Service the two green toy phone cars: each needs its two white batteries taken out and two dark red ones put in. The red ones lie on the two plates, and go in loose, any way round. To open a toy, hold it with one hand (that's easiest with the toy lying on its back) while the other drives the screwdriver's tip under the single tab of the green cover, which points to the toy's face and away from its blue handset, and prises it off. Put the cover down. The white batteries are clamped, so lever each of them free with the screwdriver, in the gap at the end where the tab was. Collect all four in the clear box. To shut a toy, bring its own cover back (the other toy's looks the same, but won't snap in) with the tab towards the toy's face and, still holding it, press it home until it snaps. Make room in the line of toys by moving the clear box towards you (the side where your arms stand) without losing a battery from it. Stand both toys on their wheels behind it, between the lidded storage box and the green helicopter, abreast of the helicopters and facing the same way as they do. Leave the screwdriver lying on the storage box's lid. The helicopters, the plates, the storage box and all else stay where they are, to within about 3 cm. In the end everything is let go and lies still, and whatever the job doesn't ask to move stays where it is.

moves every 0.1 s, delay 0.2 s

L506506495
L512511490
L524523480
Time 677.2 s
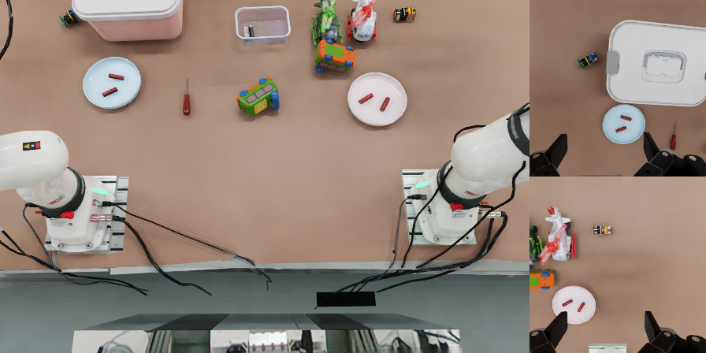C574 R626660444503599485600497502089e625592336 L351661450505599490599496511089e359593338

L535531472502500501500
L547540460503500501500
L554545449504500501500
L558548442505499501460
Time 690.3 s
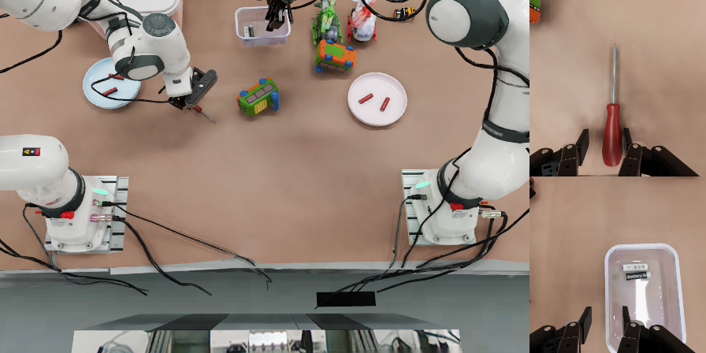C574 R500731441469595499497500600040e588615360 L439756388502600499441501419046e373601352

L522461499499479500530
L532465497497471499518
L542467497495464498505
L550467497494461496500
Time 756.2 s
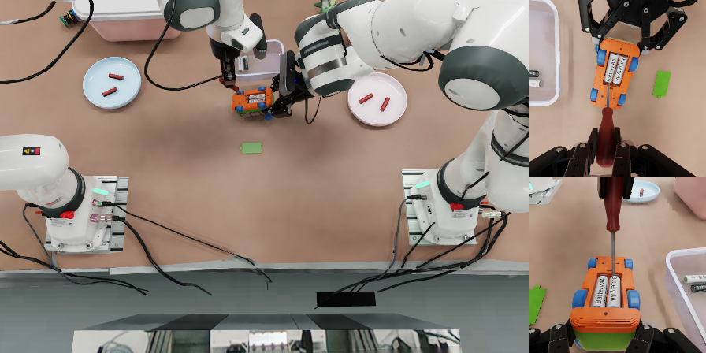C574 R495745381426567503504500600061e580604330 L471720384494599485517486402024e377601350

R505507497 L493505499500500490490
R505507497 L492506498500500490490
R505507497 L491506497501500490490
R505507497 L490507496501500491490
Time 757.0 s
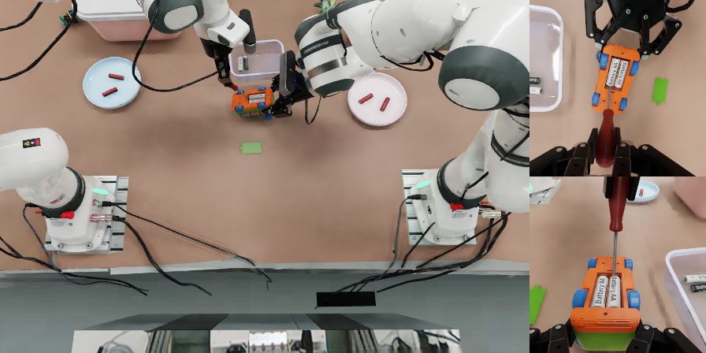C574 R495745381426567504504500600061e580604330 L470721385507598483515482403024e370599350

R505507497 L487510494502501492490
R505507497 L486511493502501492490
R505507497 L485512493502500493490
R505507497 L484512492501500493490
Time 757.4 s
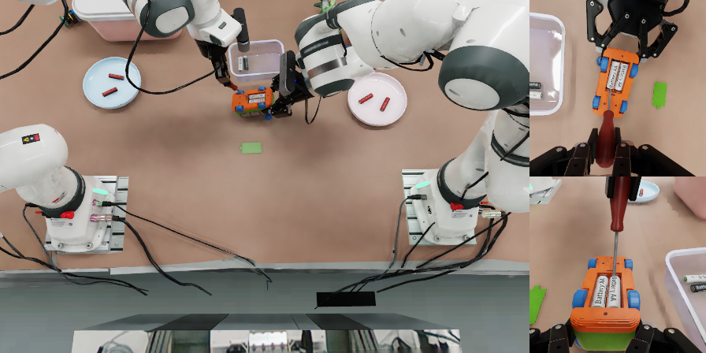C574 R495745381426567504504500600061e580604330 L470722386515597483514481403024e367599349

R505507497 L484513492501500494490
R505507497 L483514492501501494490
R505507497 L483514492501501494490
R505507497 L484515492500501494490
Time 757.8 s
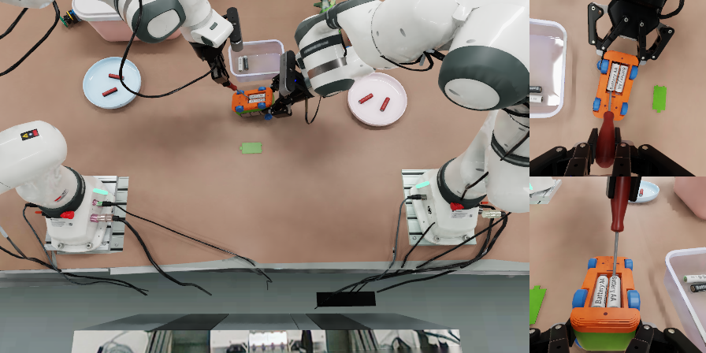C574 R495745381426567504504500600061e580604330 L469722386523596484513481403024e364598348

R505507497 L484515492500500494490
R505507497 L484516492499500493490
R505507497 L484516492499500493490
R505507497 L484517492499501492490
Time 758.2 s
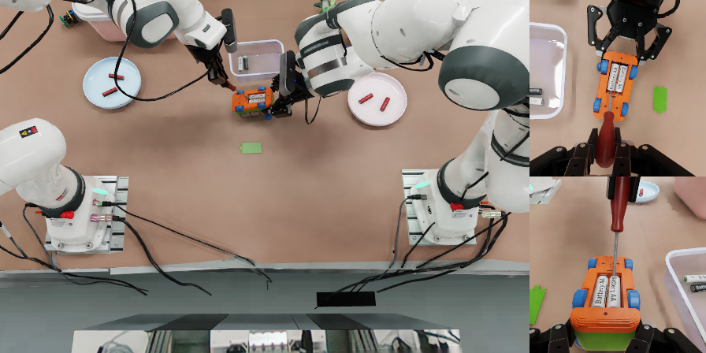C574 R495745381426567504504500600061e580604330 L468723386528595485511481402024e361598348

R505507496 L484517491499501493490
R505507497 L484517490498501493490
R505507496 L484517490499500493490
R505507496 L485517490499500493490
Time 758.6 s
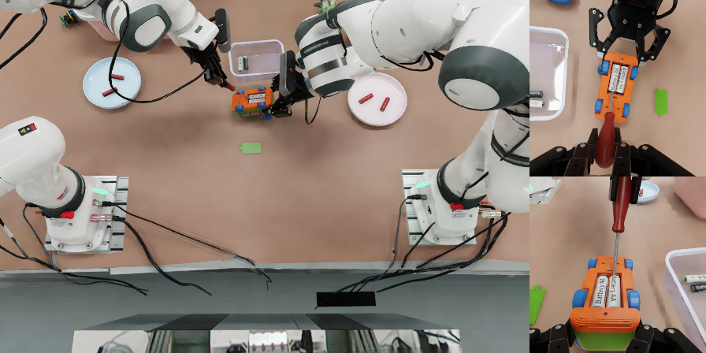C574 R495745381426567504504500600061e580604330 L467724387534593485509480402024e357600350

R505507496 L485517489499500493490
R505507496 L485517489499500493490
R505507496 L486517488499500494490
R505507496 L487516488500500496490
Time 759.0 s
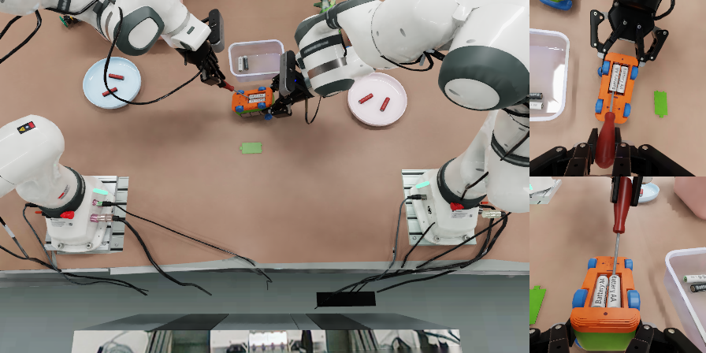C574 R495745381426567504504500600061e580604330 L466726387541590484508479403024e353602353

R505507496 L488514488
R505507496 L489513488
R505507496 L489513488
R505507496 L489513489
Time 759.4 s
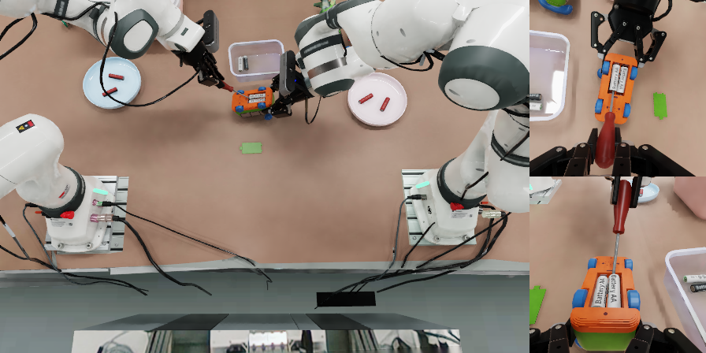C574 R495745381426567504504500600061e580604330 L465726387545588484508478403024e349603355

R505507496 L488512491
R505507496 L489509495
R505507496 L491505497
R505507496 L493502499
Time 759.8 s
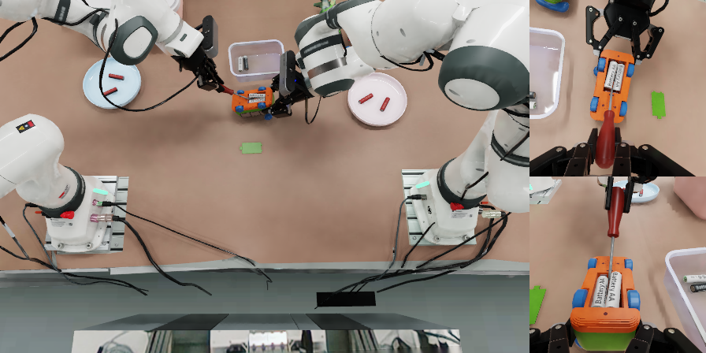C574 R495745381426567504504500600061e580604330 L465729384546587483507478403024e349604355

R505507496 L495500500
R505507497 L495500500
R505507497 L496500500
R505507497 L496499500
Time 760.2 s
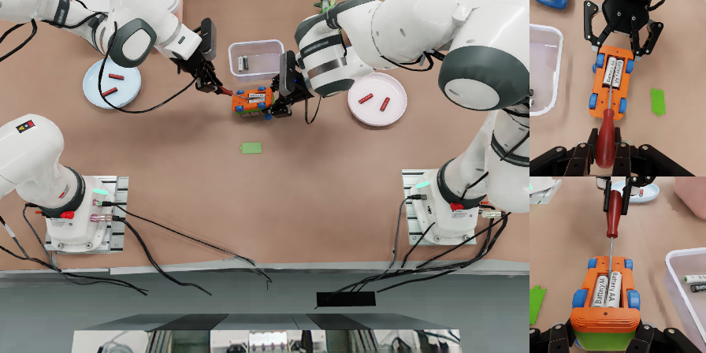C574 R495745381426567504504500600061e580604330 L464730384546587483507478403024e349604355

R505507497 L497499501
R505507497 L498499501
R505507497 L499499502
R505507497 L500499502
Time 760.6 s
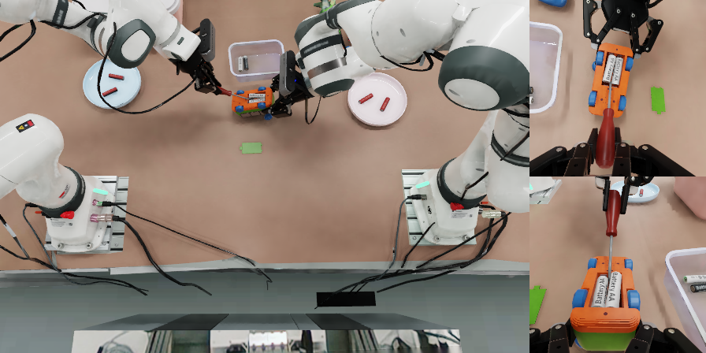C574 R495745381426567504504500600061e580604330 L463730384545588484507478403024e349603354

R505507497 L500500502
R505507497 L500500502
R505507497 L500500502
R505507497 L500500502
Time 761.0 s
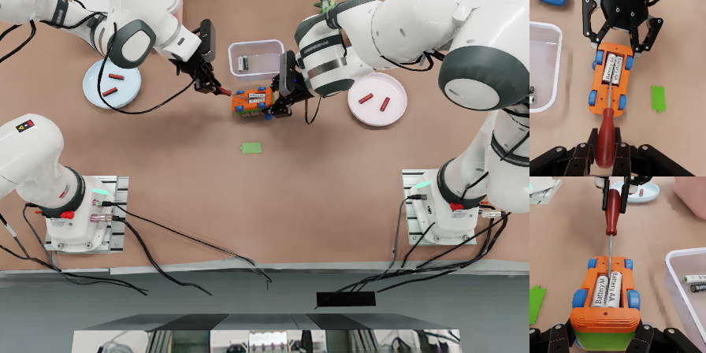C574 R495745381426567504504500600061e580604330 L462730383544588484507479402024e350602353

R505507497 L501500502
R505507497 L501499502
R505507497 L501499502
R505507497 L501497502499500501490
R505507497 L500496502499500502490
R505507497 L499494502500500504490
R505507497 L499492501500499505490
R505507497 L500490501501499506490
R505507497 L500489501502499507490
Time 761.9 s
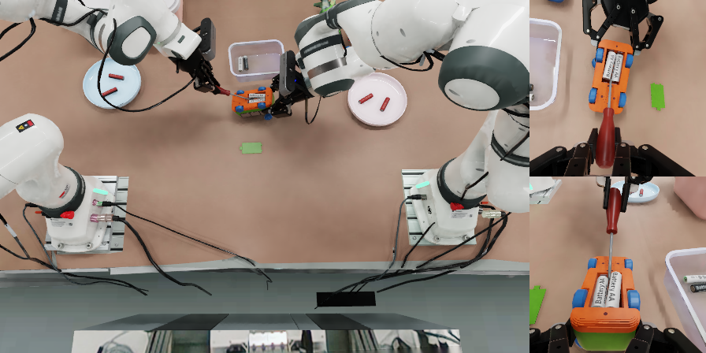C574 R495745381426567504504500600061e580604330 L462729384542589482507478403024e350602353

R505507497 L502487501502499509490
R505507497 L503486502502499510490
R505507497 L503485502503499511490
R505507497 L505484503503499511490
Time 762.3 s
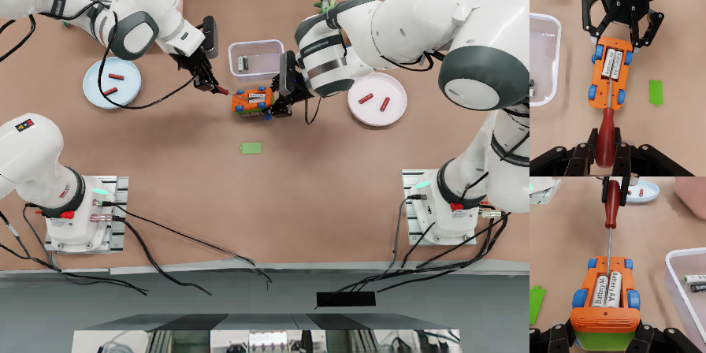C574 R495745381426567504504500600061e580604330 L461727383536591482508478403024e353599349

R505507497 L507482502503499513490
R505507497 L510481502503499515490
R505507497 L513478502503499518490
R505507497 L515477503504499519490
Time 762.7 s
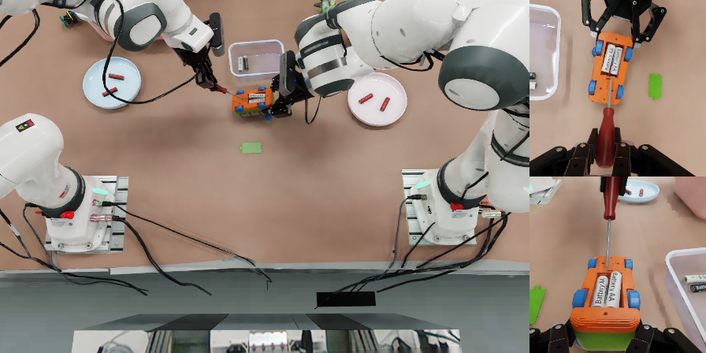C574 R495745381426567504504500600061e580604330 L460723383525595482511479403024e359596344

R505507497 L515478503505499519490
R505507497 L513479502505499517490
R505507497 L508485502505499514490
R505507497 L504490502504500511490
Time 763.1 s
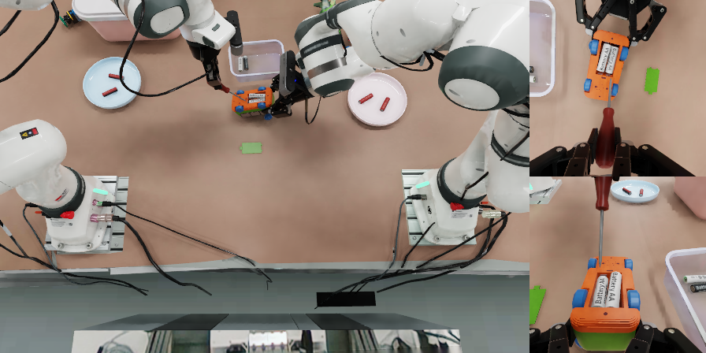C574 R495745381426567504504500600061e580604330 L464717381507598482515482403024e368594340

R505507497 L501496504502500507490
R505507497 L499500506502500504490
R505507497 L499503508
R505507497 L499504508
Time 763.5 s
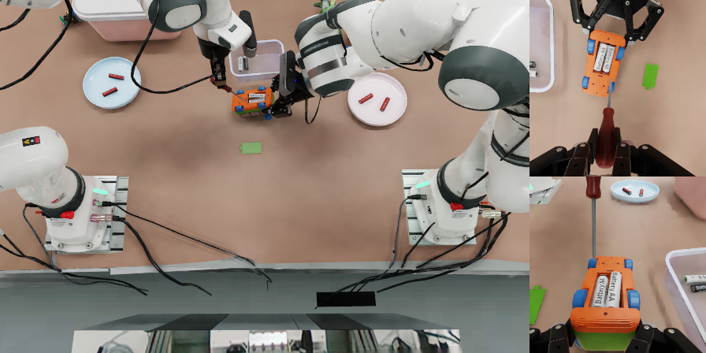C574 R495745381426567504504500600061e580604330 L466713379496599485517486403024e373594339

R505507497 L499504507
R505507497 L500504506
R505507497 L501503504
R505507497 L502502501
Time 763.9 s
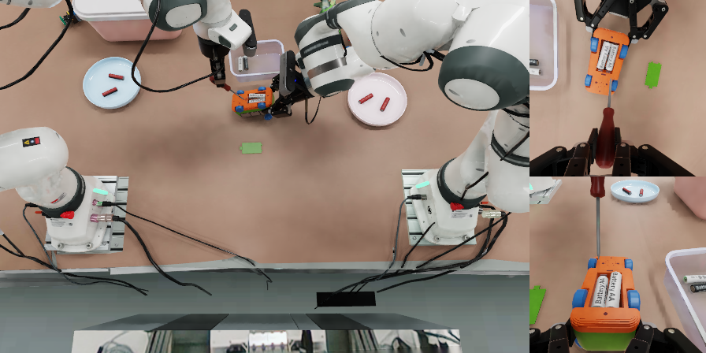C574 R495745381426567504504500600061e580604330 L465713380495599486517487402024e374594339

R505507497 L503502500
R505507497 L503502499
R505507497 L502502499
R505507497 L502502498
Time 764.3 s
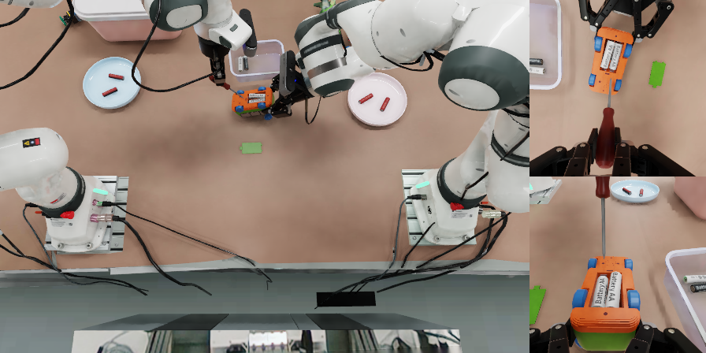C574 R495745381426567504504500600061e580604330 L465713381494599487517489402024e374594339

R505507497 L501501499
R505507497
R505507497
R505507497
